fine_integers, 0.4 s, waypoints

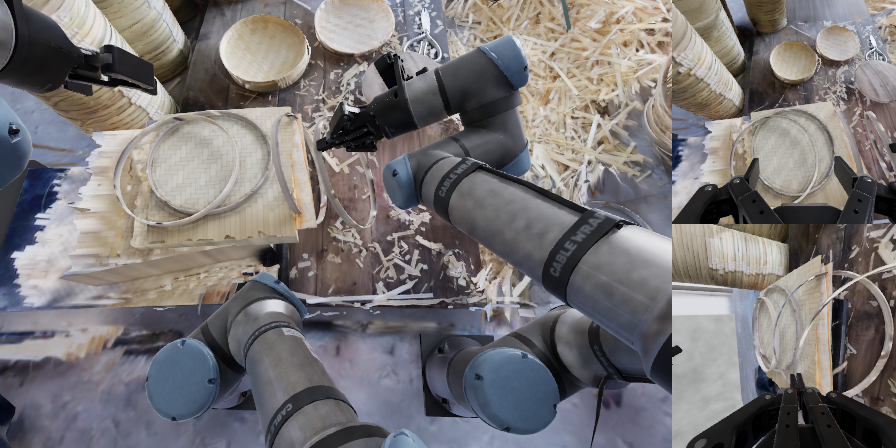R 401 47 334, -11 86 -49, 4 -49 -87, 4. L 375 308 496, 48 -2 -88, -1 -100 2, 87. Camera 68 6 821, 34 3 -94, 3 -100 -2
40085,4657,33409,-20867,-1057,909,407,37531,30750,49608,30254,-96,7669,8737

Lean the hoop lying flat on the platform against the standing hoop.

42293,10375,32921,-18738,-1000,1087,0,37531,30751,49612,30255,-96,7670,8740
